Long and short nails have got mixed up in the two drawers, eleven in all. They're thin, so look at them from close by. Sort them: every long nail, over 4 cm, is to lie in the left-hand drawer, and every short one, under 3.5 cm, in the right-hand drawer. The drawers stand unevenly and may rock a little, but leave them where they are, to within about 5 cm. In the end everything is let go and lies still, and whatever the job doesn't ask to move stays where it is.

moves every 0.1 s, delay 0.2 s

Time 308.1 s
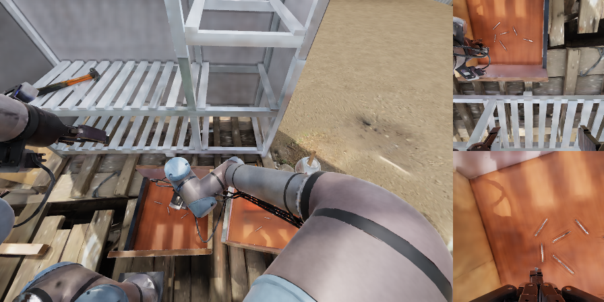C554 R459684316494600507405492531001 L406592320498588547400499498087

R595455480498521501499
R604474478497522501499
R609486477497522501499
R611500477497522501499
R611510476497522501499
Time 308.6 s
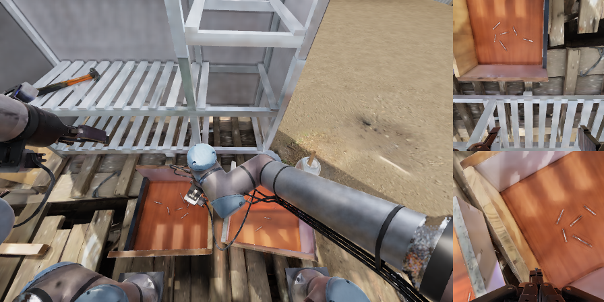C554 R485668311494600506414492550001 L406592320498588547400499498087

R607526477497522501499
R603540477498522501499
R594556479498522501499
R587569480498521501499
R574580483498519500499
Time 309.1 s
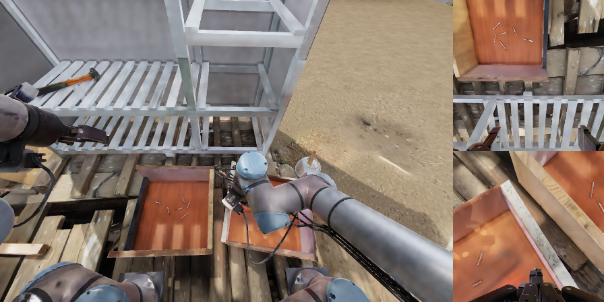C554 R518674305494600505428493569001 L406592320498588547400499498087

R564587484498518500499
R550588487498515500499
R540586488498513500499
R528578490499510501499
R520571492499508501499
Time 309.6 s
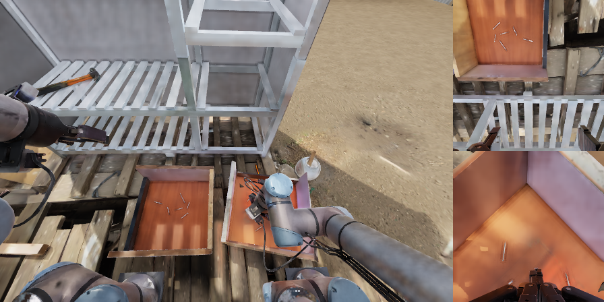C554 R539701301495600504443494582001 L406592320498588547400499498087

R513560494499506501499
R508551495499504500499
R505538496
R502529497
R502518497
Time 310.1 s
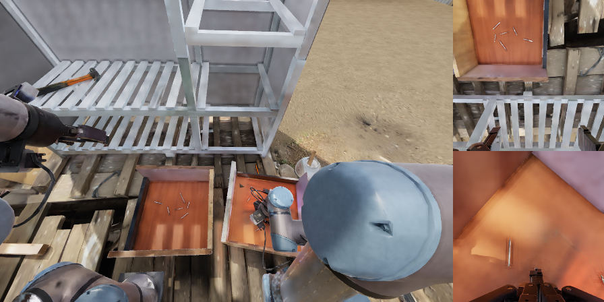C554 R543717300495600504448494585001 L406592320498588547400499498087

R501511497
R500506498500500500514
R500503498500500500509
R500502498500500500509
R500502498500500500509
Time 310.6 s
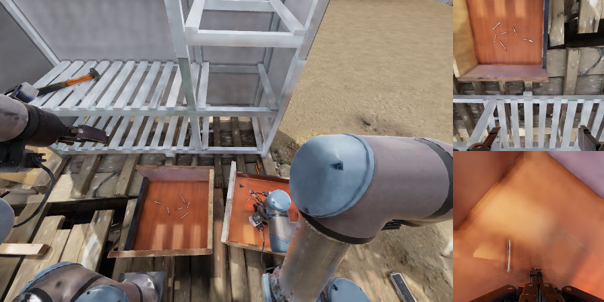C554 R543722300495600504448494585001 L406592320498588547400499498087

R500501498
hold
hold
hold
hold
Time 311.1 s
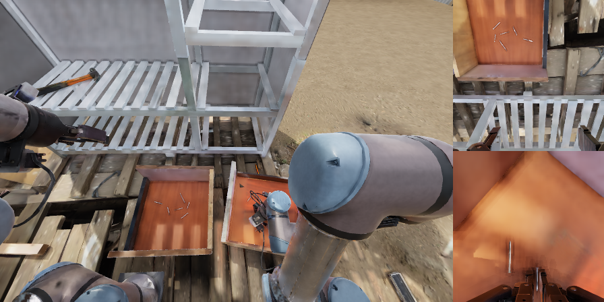C554 R543722299495600504448494585010 L406592320498588547400499498087

hold
R499497497499500501500
R498495494498500503500
R500494485495499508500
R501495477493499512500
R503498472491498515500
R503501470490498516500
R500504476493499513500
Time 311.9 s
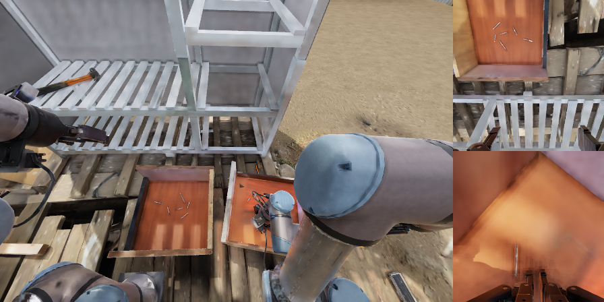C554 R543721294487599498448495585010 L406592320498588547400499498087

R497505483495499509500
R496506489497500505500
R495506493498500503500
R497505497499500501495
R498504499500500501495
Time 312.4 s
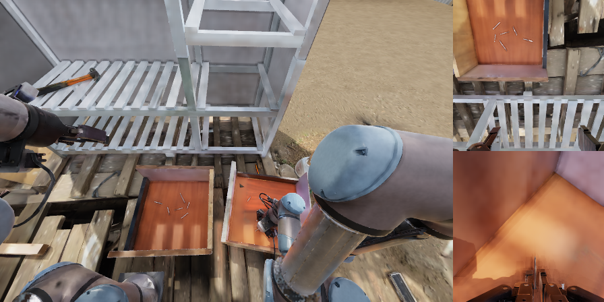C554 R543722289478597492448495585010 L406592320498588547400499498087

R499503500500500500495
R499503500
R499502500
hold
hold
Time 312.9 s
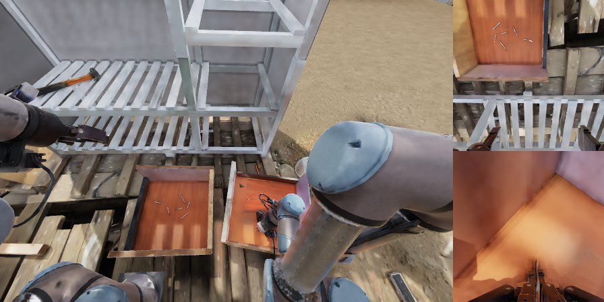C554 R543723289478597492448495585005 L406592320498588547400499498087

hold
hold
R500501501
hold
hold
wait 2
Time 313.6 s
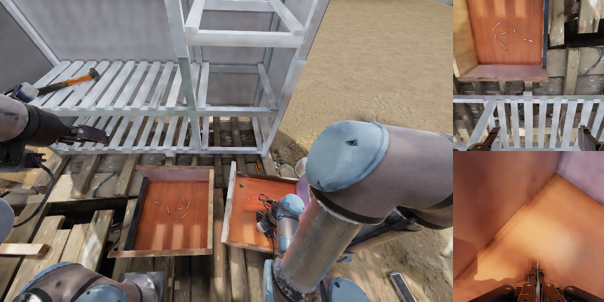C554 R542724289478597492448495585005 L406592320498588547400499498087

hold
R500500500500500500490
hold
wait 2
R500498499
R500495499
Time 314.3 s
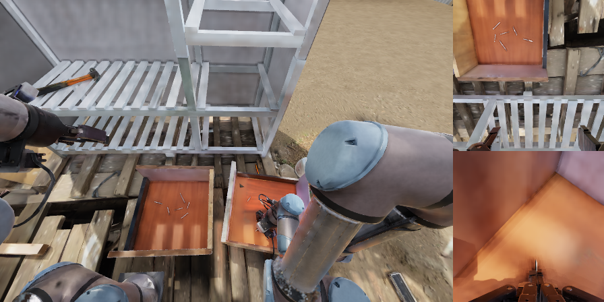C554 R542724289478597492448495585001 L406592320498588547400499498087

R499489500
R498482501
R496479502
R495477504
R495482504
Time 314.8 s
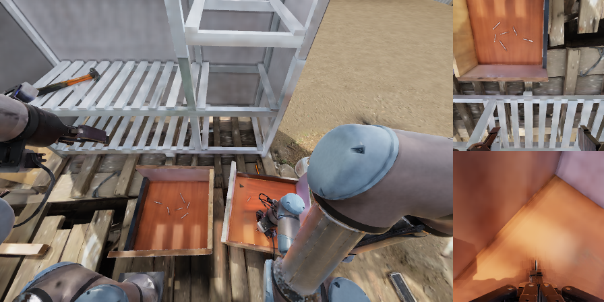C554 R542721289478597492448495585001 L406592320498588547400499498087

R496487503
R498492501
R499496501
R499498500
hold
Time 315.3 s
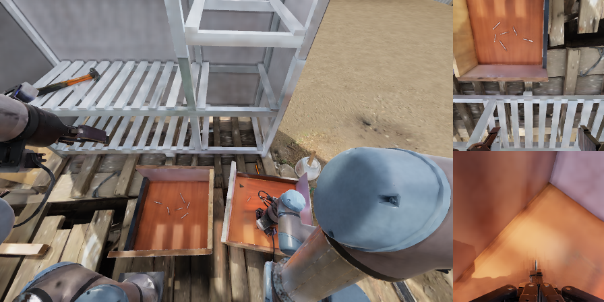C554 R541717290478597492447495585001 L406592320498588547400499498087

hold
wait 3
R500494500
R500487500
R498471500
R496458500
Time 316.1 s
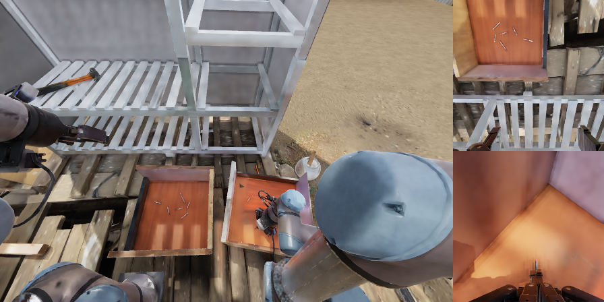C554 R541716290478597492448495585001 L406592320498588547400499498087

R487439501501499500499
R479423501
R465413501501497500499
R453407501501497500499
R438410501501496500499
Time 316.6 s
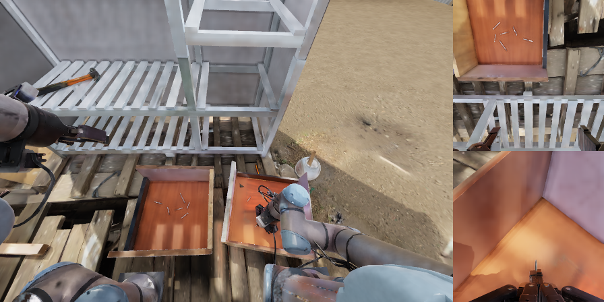C554 R537700291478597493447494585001 L406592320498588547400499498087

R426414501501496500499
R413427502501496500499
R403438503501496500499
R395456503501496501499
R389471504501496501499
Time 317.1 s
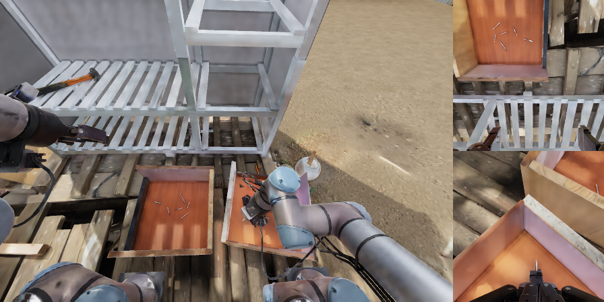C554 R517675292478597493444493582001 L406592320498588547400499498087

R385483504501496501499
R383492505501496500499
R384508505501496500499
R387522505501495500499
R398545504501496500499
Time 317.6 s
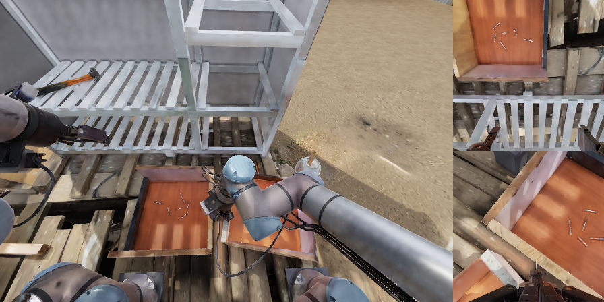C554 R484667294478597493440492580001 L406592320498588547400499498087

R408564503501496500499
R426581503501496500499
R441593502501496500499
R459595501501497500499
R473594501
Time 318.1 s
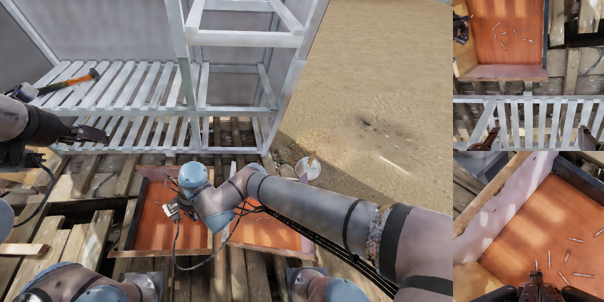C554 R456683295478597493437492577001 L406592320498588547400499498087

R484586500
R492578500501498500499
R496565500
R499555500
R501542499
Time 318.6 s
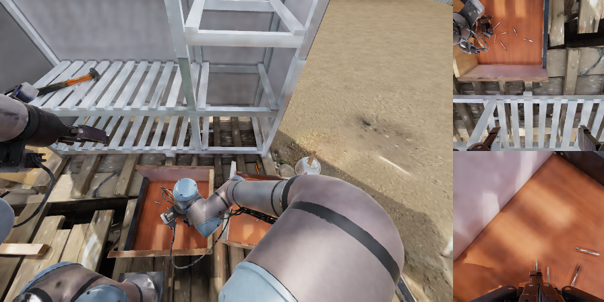C554 R449711295478597493435491575001 L406592320498588547400499498087

R502531499
R502520499
R501513499
R501508499500500499514
R501505499500500499510
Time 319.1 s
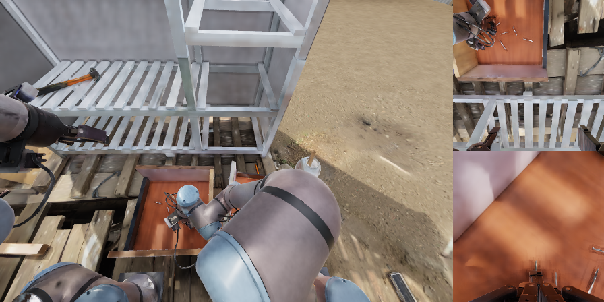C554 R449719295478597493435490575001 L406592320498588547400499498087

R501503499500500499510
R501502500500500500510
hold
hold
hold
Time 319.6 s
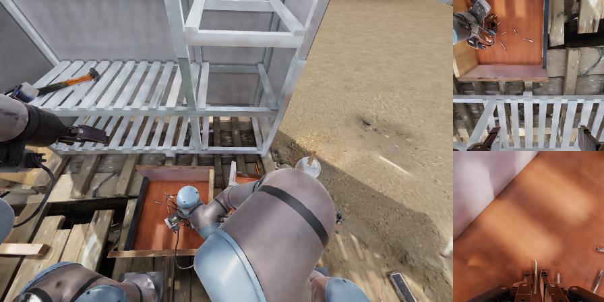C554 R449720295478597493435491575011 L406592320498588547400499498087

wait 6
R499494500
R499488500
R499473500500500500540
R499459500500500500540
R500440501501497499540
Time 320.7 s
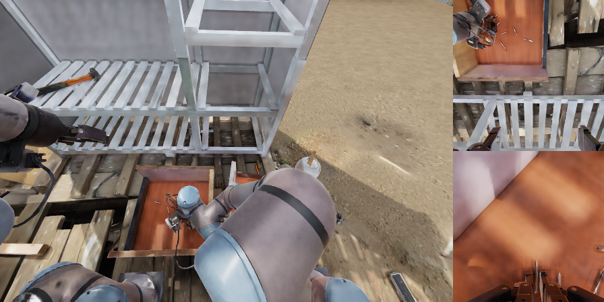C554 R449719295478597493434491575011 L406592320498588547400499498087

R501425501502493498540
R503411503504488497540
R505401503505483495540
R510396506506479494539
R515393509507476493537
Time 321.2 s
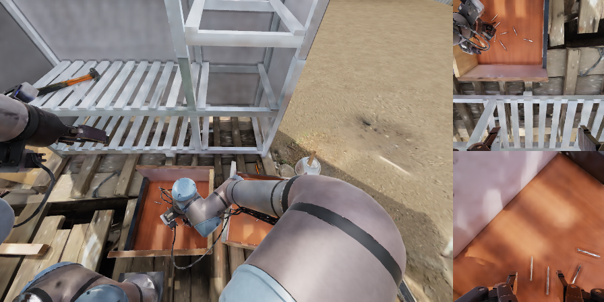C554 R450699296481598493430491571051 L406592320498588547400499498087

R526396516507473493531
R536400521507472492519
R549411529506472492505
R559422536506472492500
R564437539505475493500
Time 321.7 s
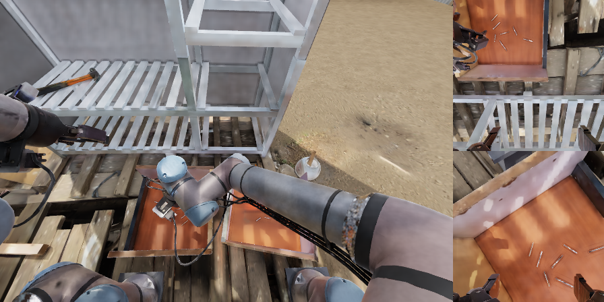C554 R456669300489599496413493549087 L406592320498588547400499498087

R566450540504477493500
R562463538503482494500
R558472536502485495500
R550480531502488496500
R543485527502491497500
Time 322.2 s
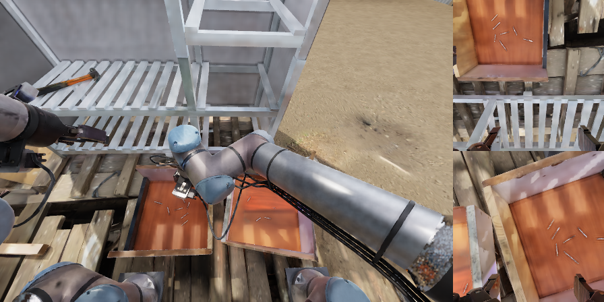C554 R477652312498600499403498525087 L406592320498588547400499498087

R533489521501493498500
R526492516501495499500
R517495510
R510497506
R506498503
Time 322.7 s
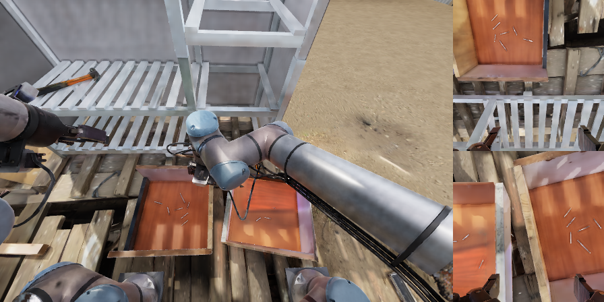C554 R486649318500600500402500519087 L406592320498588547400499498087

R503499501
R502499500
hold
hold
hold
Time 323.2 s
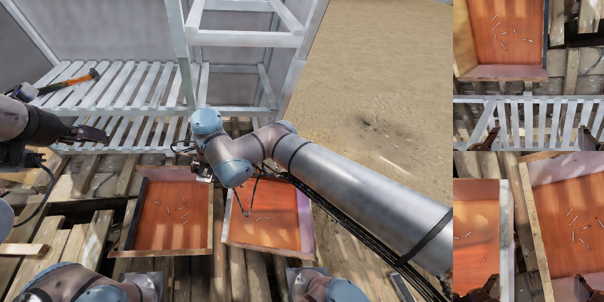C554 R487649319500600500402500518087 L406592320498588547400499498087

hold
hold
hold
hold
hold
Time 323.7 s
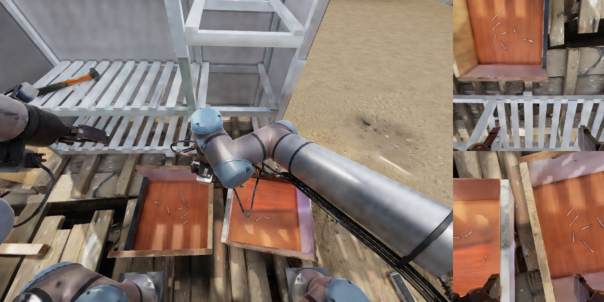C554 R487649319500600500402500518087 L406592320498588547400499498087

hold
hold
hold
hold
hold
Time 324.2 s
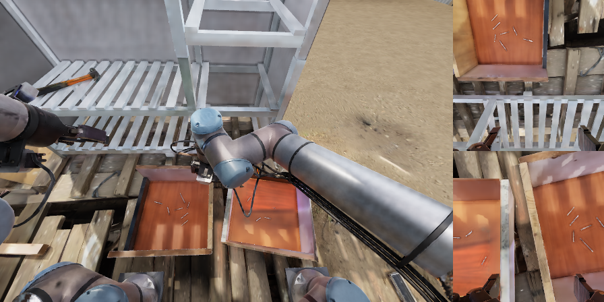C554 R487649319500600500402500518087 L406592320498588547400499498087

done
